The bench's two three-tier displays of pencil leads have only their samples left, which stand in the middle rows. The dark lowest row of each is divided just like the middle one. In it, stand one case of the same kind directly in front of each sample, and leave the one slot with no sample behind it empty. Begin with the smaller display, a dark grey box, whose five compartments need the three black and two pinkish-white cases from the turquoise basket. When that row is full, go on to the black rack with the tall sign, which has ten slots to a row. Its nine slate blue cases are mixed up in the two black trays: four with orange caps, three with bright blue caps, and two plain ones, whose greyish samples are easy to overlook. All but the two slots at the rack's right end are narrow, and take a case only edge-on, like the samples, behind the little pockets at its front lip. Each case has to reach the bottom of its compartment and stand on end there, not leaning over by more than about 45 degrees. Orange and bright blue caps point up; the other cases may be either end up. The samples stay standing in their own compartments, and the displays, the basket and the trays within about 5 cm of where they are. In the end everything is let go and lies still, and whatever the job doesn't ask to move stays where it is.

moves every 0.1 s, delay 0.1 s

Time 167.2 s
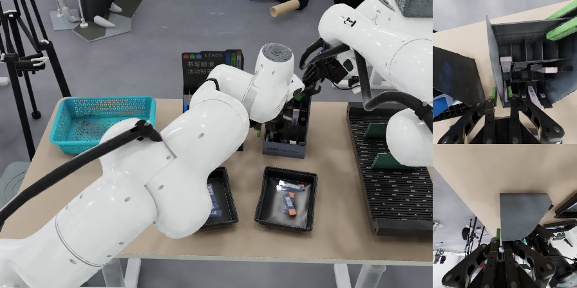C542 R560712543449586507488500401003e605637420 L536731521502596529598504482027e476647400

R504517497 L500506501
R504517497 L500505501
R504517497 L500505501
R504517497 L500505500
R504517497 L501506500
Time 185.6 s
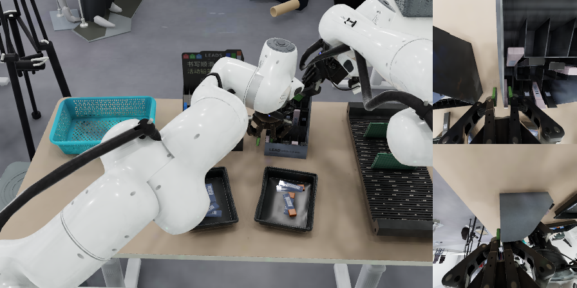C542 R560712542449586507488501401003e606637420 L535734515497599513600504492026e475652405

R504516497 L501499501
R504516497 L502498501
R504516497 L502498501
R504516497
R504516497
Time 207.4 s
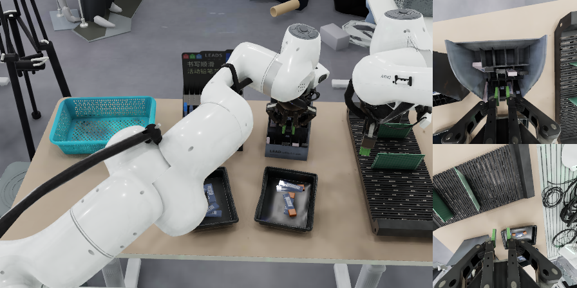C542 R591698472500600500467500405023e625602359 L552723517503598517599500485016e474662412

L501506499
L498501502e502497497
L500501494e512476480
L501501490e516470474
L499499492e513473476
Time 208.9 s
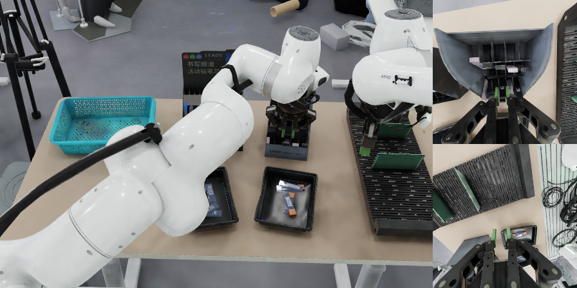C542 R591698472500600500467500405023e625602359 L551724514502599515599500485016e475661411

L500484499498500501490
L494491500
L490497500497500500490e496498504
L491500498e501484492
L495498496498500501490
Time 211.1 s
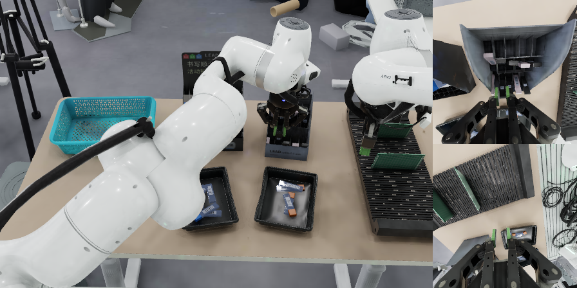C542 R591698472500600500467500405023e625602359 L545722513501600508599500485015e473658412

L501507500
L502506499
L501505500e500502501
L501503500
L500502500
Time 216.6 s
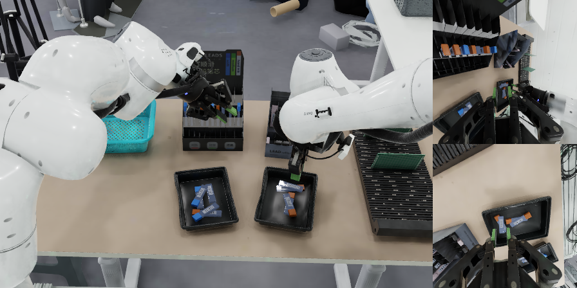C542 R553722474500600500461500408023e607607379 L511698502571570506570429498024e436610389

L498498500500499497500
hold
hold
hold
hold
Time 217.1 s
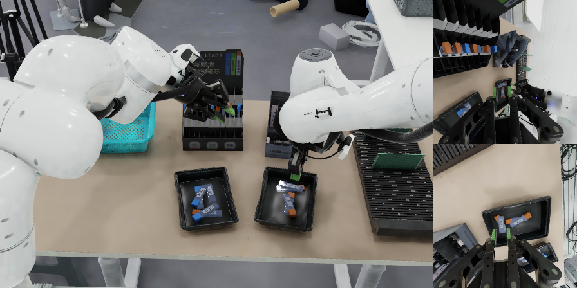C542 R553722474500600500461500408023e607607379 L510698501574567507567426499024e435610389

hold
hold
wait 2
R499509500
R497518500
R496525500
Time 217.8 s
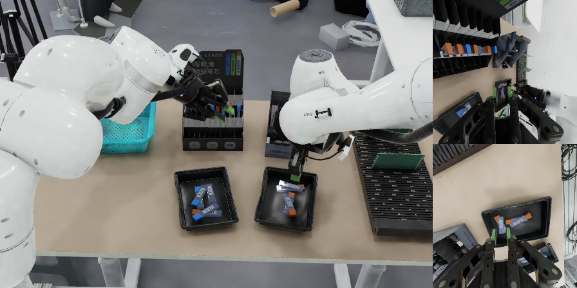C542 R553724474500600500462500408023e607607379 L510698502574567507567426499024e435610389

R496524501
R498517500
R499514500
R499509500
R499506501
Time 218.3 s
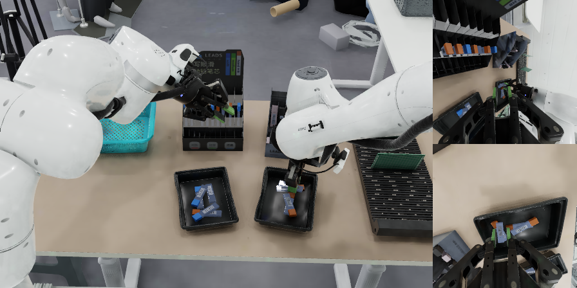C542 R552734474500600500462500408023e604609383 L510698502574567507567426499024e435610389

R499503501
R499502501
R499502501500500500477
R499501500500500500477
R499501500500500500480
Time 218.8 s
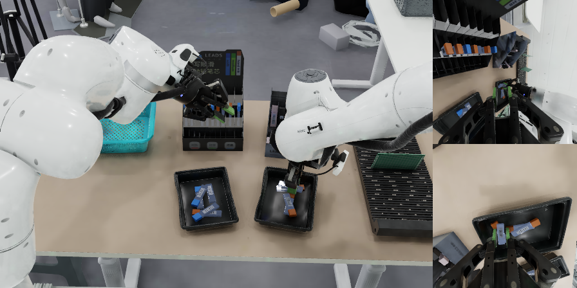C542 R552735474500600500462500408017e603610384 L510698502574567507567426499024e435610389

R499501500500500500485
R500500500500500500485
R500500500500500500485
R500491501
R499482501500500501490
R495467504500498506490
R491459506500497510490
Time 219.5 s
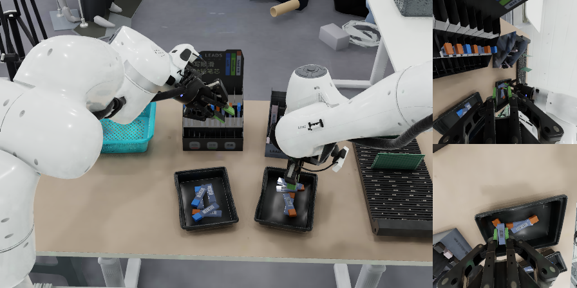C542 R551730475498600500462500407015e604609383 L510698502574567507567426499024e435610389

R485466514501497511490
R479478518501498510490
R482492513500499507490
R484494515500498507490
R481490517501497509490
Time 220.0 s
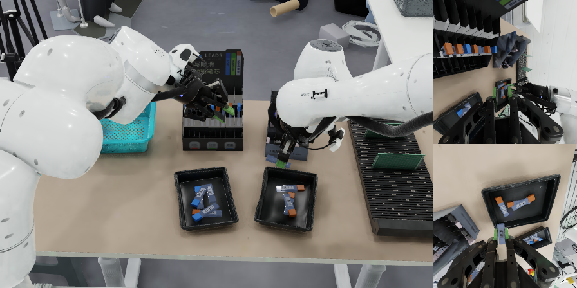C542 R543718481482598501466495406015e606608382 L510698502574567507567426499024e435610389

R475488521501497512490
R478492520501497511490
R480492518501497511490
R481491516501497511490
R483492514501497512490
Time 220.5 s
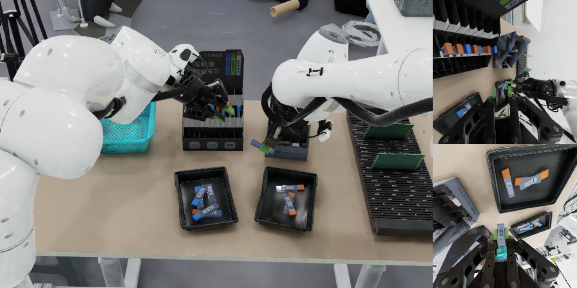C542 R533713490464593502472491405015e604611387 L510698502574567507567426499024e435610389

R484493514501497511490
R485493513501497511490
R486494511501497510490
R492496506501498507490
R494496505501499506490
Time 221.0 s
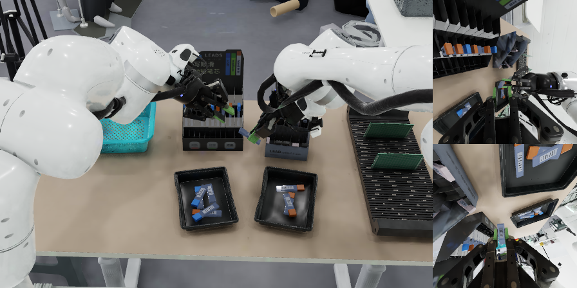C542 R525711497447585502478488403015e603614392 L510698502574567507567426499024e435610389

R492495504501498506490
R493496506501498507490
R496498505500499505490
R495497504501499505490
R494496504501498506490
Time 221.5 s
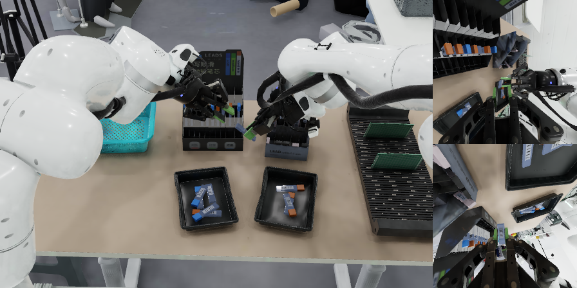C542 R523709499439579501481487403015e603615395 L510698502574567507567426499024e435610389

R494496505501498508490
R497498504500498505490
R498498501
R498497499
hold
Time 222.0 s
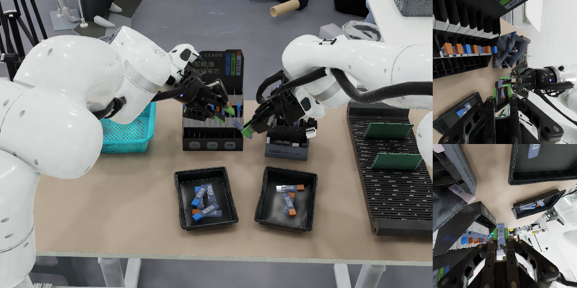C542 R521709500433574501484486402015e604616396 L510698502574567507567426499024e435610389

hold
hold
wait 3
L503506500
L507512501
L510514502
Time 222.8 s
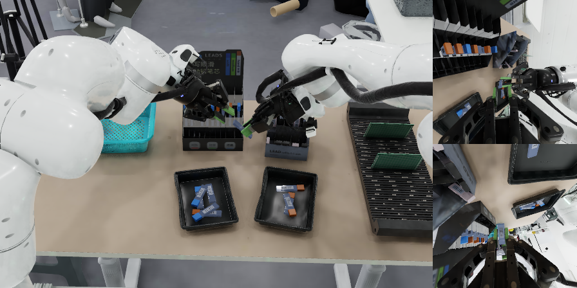C542 R521708500433574500484486402015e604616396 L510699502574567507567426499024e435610389

L510511503
L509507501
L508507501
L505505501500500500476
L502502501500500500476
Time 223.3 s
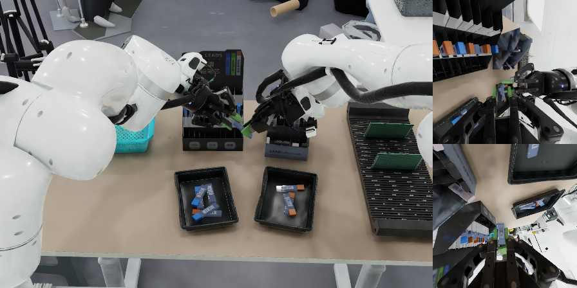C542 R521708500433574500484486402015e604616396 L515704502574567507567426499023e439612392

L500500500500500500479
L500499500500500500489
L500500500500500500494
L501500499500500500494
R500500500500500500515 L500500499500500500494
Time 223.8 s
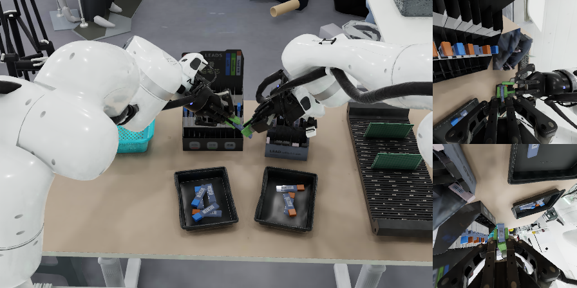C542 R521708500433574500484486402015e604616396 L515705503574567507567426499006e440613392

R500500500500500500515
R501499500500500500515
R502498500500500500508 L499500500
R510490499503494497500 L489500503502499507494
R517484499505488493500 L480499506505498514494
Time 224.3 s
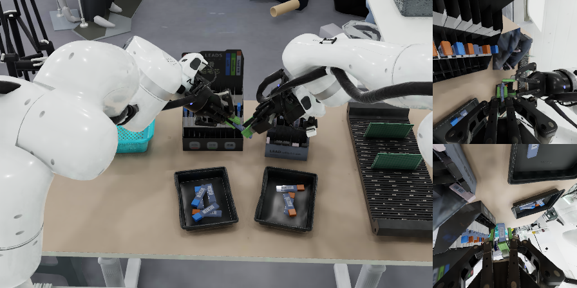C542 R521708500434575500486487402030e604615396 L514705503573568507568427499006e439612392

R522489487504487491500 L476496510505497517494
R522500476504487491500 L476496512505497517494
R514507478503492494500 L483499510503498511494
R511507479504492495500 L485497510503498511494
R513510476505489493500 L482498511503498513494
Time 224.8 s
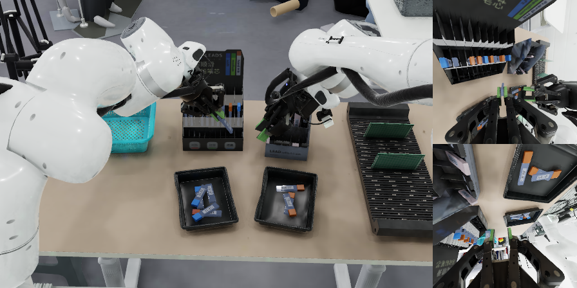C542 R530705492445583494505495400030e607612390 L504703508554583516584446496006e438611389

R512511477503491494500 L484497511503498512494
R511507478504491494500 L486497510503498512494
R514510477505488493500 L481499512505498515494
R515513472505486491500 L479496515506497518494
R513510474506486491500 L481496512505497518494
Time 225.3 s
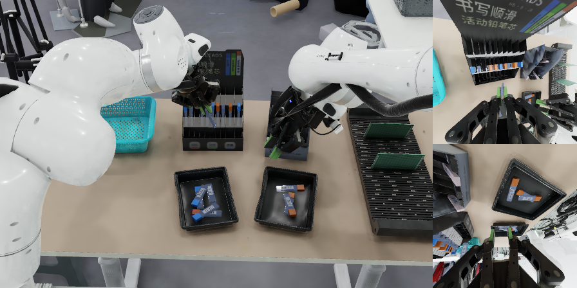C542 R537710480458590490525501403030e608609384 L495702514532592524595468496006e440611388

R513509477506487491500 L482497512505496518494
R512510478506487491500 L484497511505496518494
R511509480505486491500 L485500509505497515494
R510509483505486491500 L486503508504498511494
R509510486506486491500 L489508506502499505494
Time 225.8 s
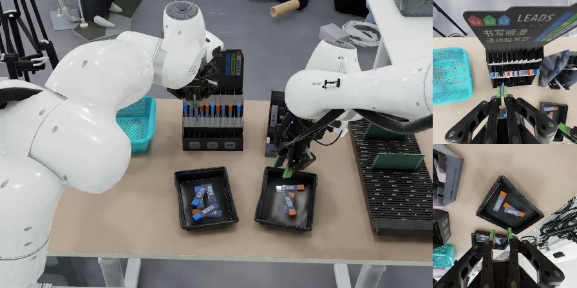C542 R543715469476597490549504413030e610606376 L487701519503594533600497499006e445613388

R508510487506487492500 L493509505
R504507492504492495500 L497507503
R503506495503493495500 L500503502
R504505496503492495500
R502507494503492495500
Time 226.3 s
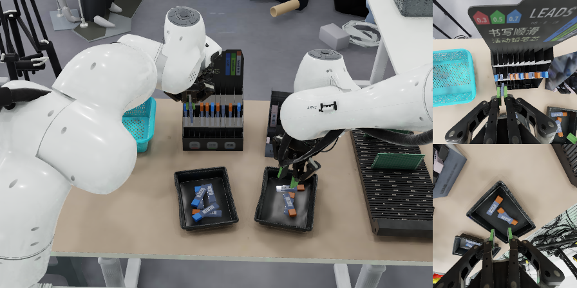C542 R546719464489599494565503424030e610605373 L484704520500594534600500500006e447614388

R502505496502495497500
R503504497502494496500
R502504496503492495500
R502505494503492495500
R502505496503494496500
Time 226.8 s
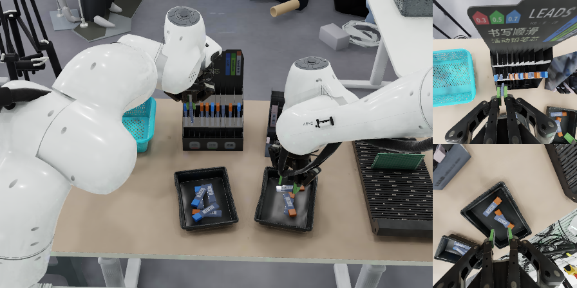C542 R547721462498600498574500433030e610605373 L484704520501594534600500500006e447614388

R502502499502473498500
R500500500501454500500
R500500500499468501500
R500500500499467501500
R500501499499454500500
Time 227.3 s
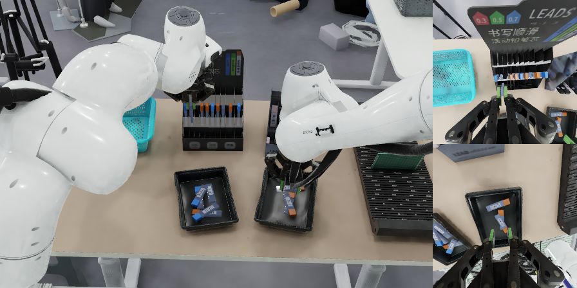C542 R548722461501600500598499478030e609605372 L484704520501594534600500500006e447614388

R499501500499468501500
R500501500500491501500
hold
hold
hold
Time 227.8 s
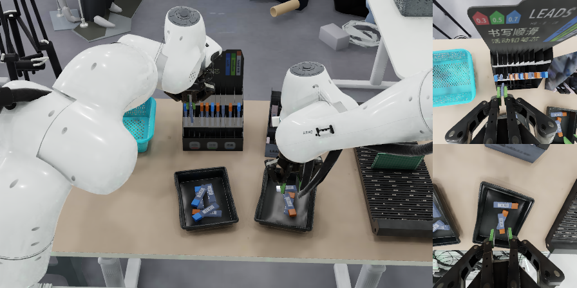C542 R548722461500600500599500513030e609605372 L484704520500594534600500500006e447614388

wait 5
R501508501 L499505501
R501517502 L498511501
R500523502500499500500 L499518501
R499522503 L500520501
R500516502 L501520501
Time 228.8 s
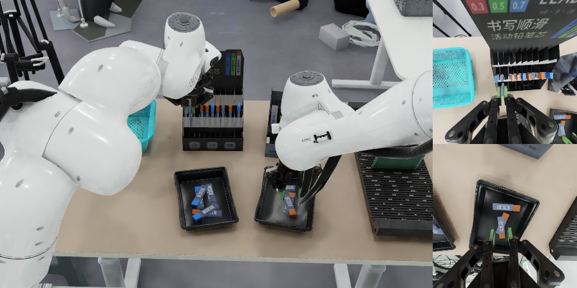C542 R548729461500600500599500513030e608606375 L484709520500594534600500500006e449615389

R501513501 L500520501
R501508501 L500520500
R500505501 L501520500
R500503502 L501517501
R500503501 L501514501
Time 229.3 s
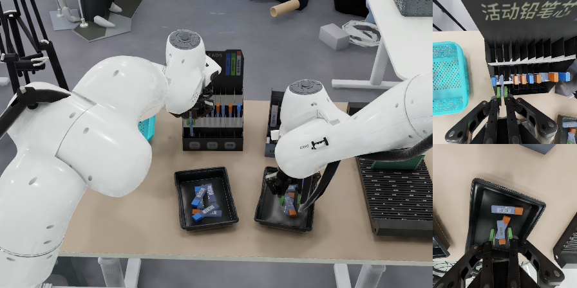C542 R548733461500600500599500514030e607607377 L484719521500594534600500500006e452618391

R500502501500500499469 L500508500
R500501501500500499469 L500505500
R500501501500500500473 L500502500500500500514
R500501501500500500482 L501502500500500500511
R500500501500500500485 L501501500500500500510
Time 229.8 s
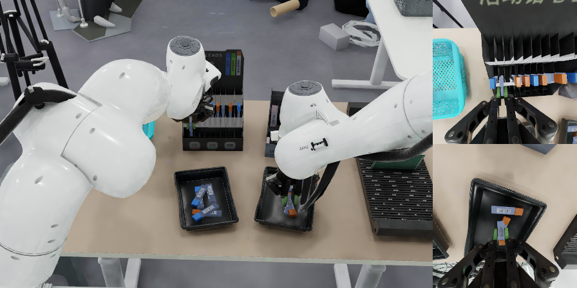C542 R548734461500600500599500514015e607607378 L484722521500594534600500500012e453619392

R500500501500500500485
R500492501500500500485 L500490497
R500484500 L500480494
R498474502500508500490 L500468490498501495500
R497471504499515500490 L499464489497502491500
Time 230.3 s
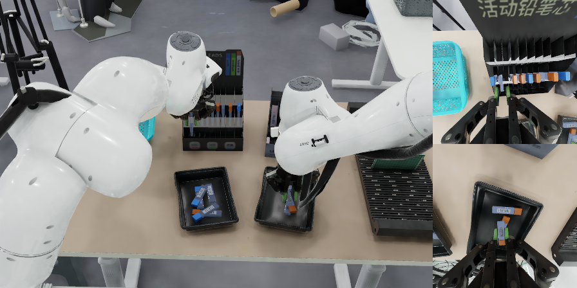C542 R548731462500600500599500514015e607607377 L484719520500594534600500500017e452618391

R496473506499516500490 L503467488496502487510
R496475505500516500490 L510471486495502486510
R498485502500533500490 L521482484495503485507
R499494499500547499490 L524489485495503485500
R500501499500531499490 L515497490497502491500
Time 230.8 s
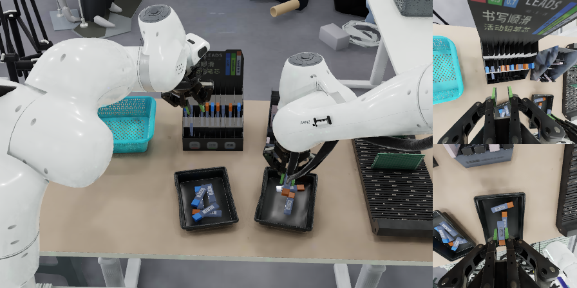C542 R546719465500600500594500466015e609605374 L490702513524593526597475497028e439610387

R499501500500533499490 L514498491497502491500
R500499500500546500490 L518496489496502488500
R500499500500532500490 L514497491497502491500
R493497506499514504490 L511498493498501492500
R488495514497511509490 L516497491497502488500
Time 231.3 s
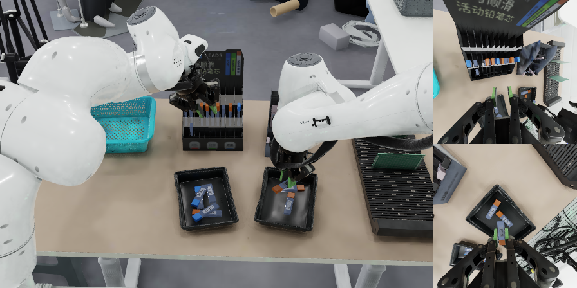C542 R546719465500600499558500418015e608606375 L497701509540589520591459497028e437609386

R484493525495511511490 L519496489496503485500
R481493529495510511490 L514497491496502486500
R485494519497507507490 L510497494497501491500
R486494517497507507490 L510498494497502490500
R484492519496510509490 L511497493496502488500
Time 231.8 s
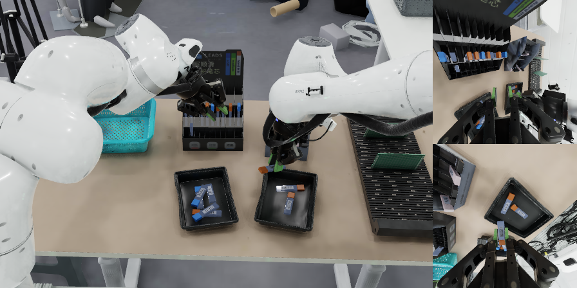C542 R539716476483598495542502409015e606609383 L505699504559580513581441497028e436609387

R482492527495512511490 L513497493496503485500
R484495525495512510490 L511498494496503485500
R484493520496511511490 L507499496497501491500
R484491519496511511490
R487494518495512511490
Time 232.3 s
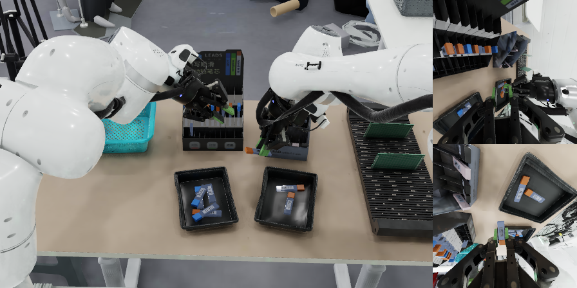C542 R531713486466594493523501403015e604612390 L509698502574567506567426499028e435610389

R486495518495512511490
R487495515496512511490
R490494513496511510490
R493496507498507507490
R494497507498506506490
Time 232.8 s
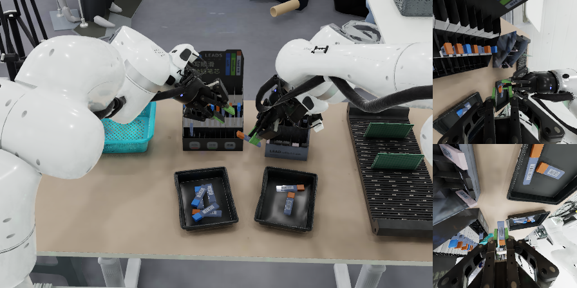C542 R525711495447585495501494400015e604615395 L510698502574567507567426499028e435610389

R494497507498506506490
R495497507498506506490
R496497505499505505490
R495497504498506505490
R495498504498507506490
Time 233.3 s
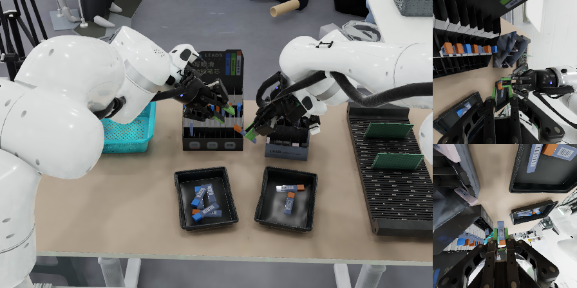C542 R523710498439579498491490401015e605616396 L510698502574567507567426499028e435610389

R496498506498507507490
R497498504499505505490
R499499501
R499498499
hold
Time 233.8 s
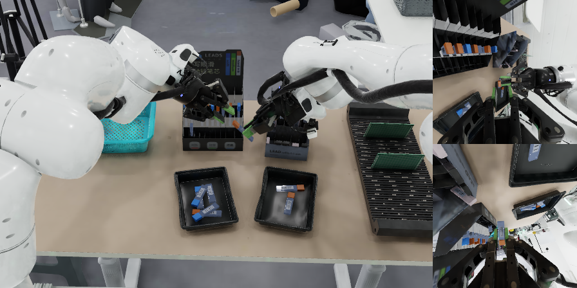C542 R522709500433574501484487402015e605616397 L510698502574567507567426499027e435610389

hold
hold
hold
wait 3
L504506501
L508512501
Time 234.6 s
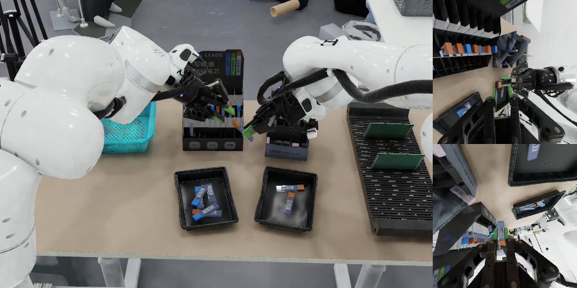C542 R521709500433574501484487402015e605615396 L510698502574567507567426499027e435610389

L511515502
L511512504
L510508503
L509508503
L506505502501500499473
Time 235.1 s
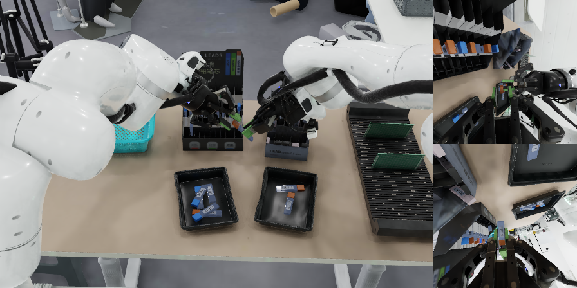C542 R521709500433574501484487402015e605615396 L514704502574567506567426500027e439612391

L503501502501500499473
L501499501500500500477
L501500501500500500486
L502500501500501500494
L502500501500501500494
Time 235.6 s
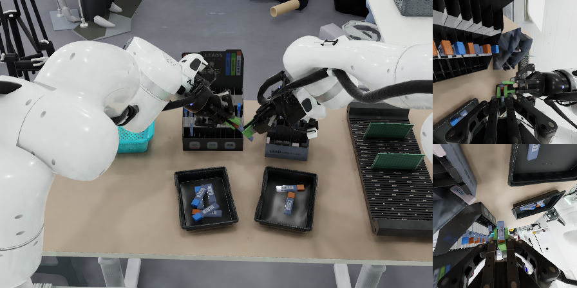C542 R522709500433574501483487402015e605615396 L515705502574567507567426499006e440613392

R500501500500499500515 L501500500500500500494
R499500499500499500515
R500499499499499500515
R502497502500501500508 L499500500
R510491501502493497500 L490500502502499507494
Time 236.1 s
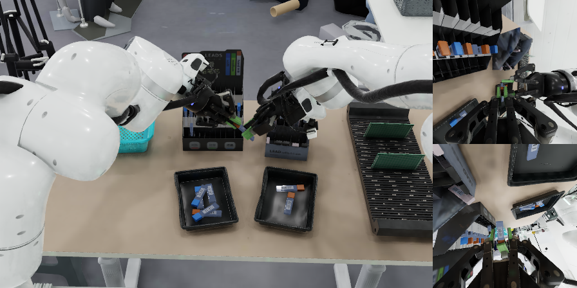C542 R521709500433574501484487402030e605615396 L516705502574567507567426499006e440613392

R515486500505486494500 L482499504505498514494
R519486494505484493500 L481495508506497518494
R519493488506484493500 L482495510505497518494
R516504480506484493500 L482496514505497518494
R514507479506484493500 L483494515505497518494
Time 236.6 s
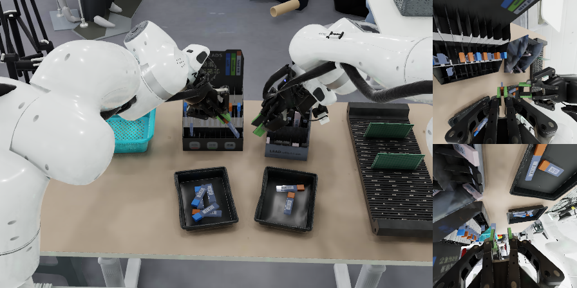C542 R528704496441581492508497400030e607614394 L508703506555582515584445496006e440611389

R513510478506484493500 L484494515505497518494
R512510479506484492500 L484495515505497518494
R512509479506484493500 L484494515506497518494
R513508479506484493500 L483494514506497518494
R513509479506484493500 L485494513505497517494
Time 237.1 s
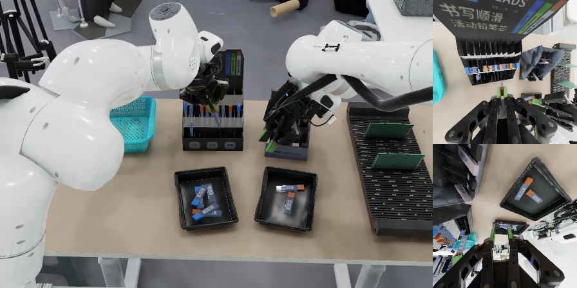C542 R534709485455588486538505407030e608611390 L499700514526593526596474496006e443612388

R513508478506484492500 L485495513505497518494
R512509478506484493500 L487498512505497515494
R513509479506485493500 L489501510504498512494
R513509480507485493500 L491508507502499506494
R513509480507484493500 L493510506
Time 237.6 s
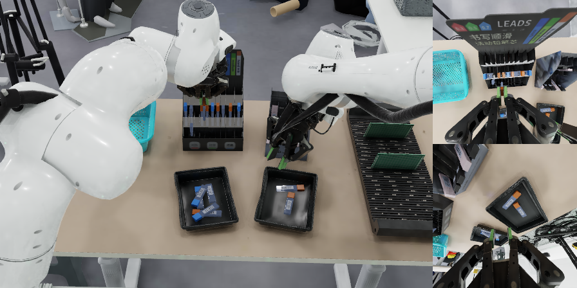C542 R540714474471595485564508423030e608608383 L493699519501594534600499499006e449615388

R512508481507484493500 L498507503e498501505
R512509483506484493500 L499503502e496500504
R510510485506484493500
R509510487506486494500
R506506493504492496500
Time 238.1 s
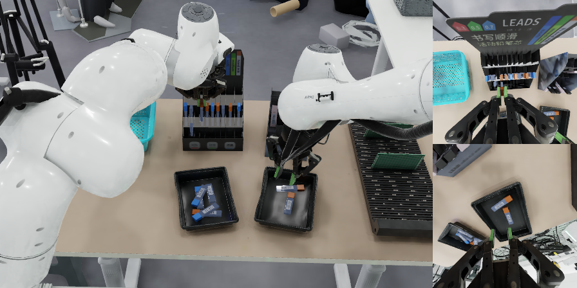C542 R545718465486599490584506447030e609606377 L492701520501594535600500499006e449615389

R505505495504492496500
R505505496504491496500
R504507495504491496500
R504504496503494497500
R504503498503494497500
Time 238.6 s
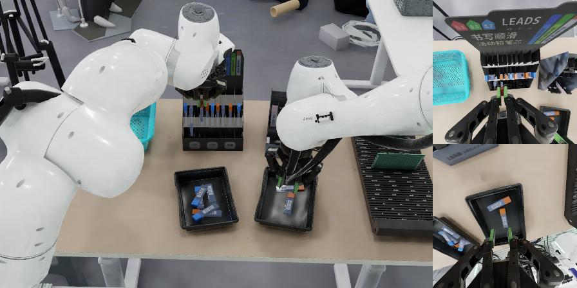C542 R547721462494600495592503461030e609605374 L492702520500594534600500500006e450615389

R504504497503492496500
R504506495504491496500
R503504497503493497500
R503502499502497499500
R502500501
